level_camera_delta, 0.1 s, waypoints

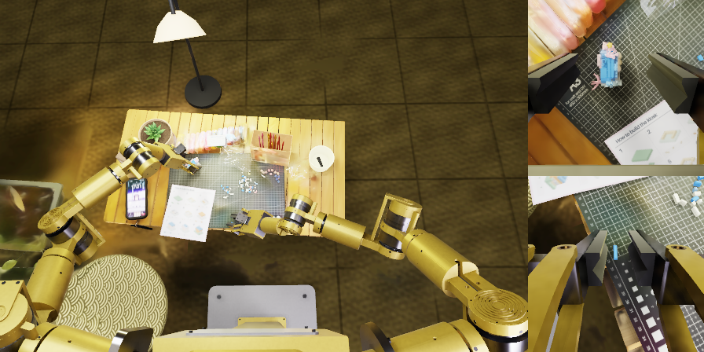R -135 1343 307, -52 82 24, 41 -1 91, 21. L -290 1303 525, 26 93 26, 72 0 -69, 66. Camera 1379, -1 94 34, 100 2 0

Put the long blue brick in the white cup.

R500504500499500500501 L500500500501499500501
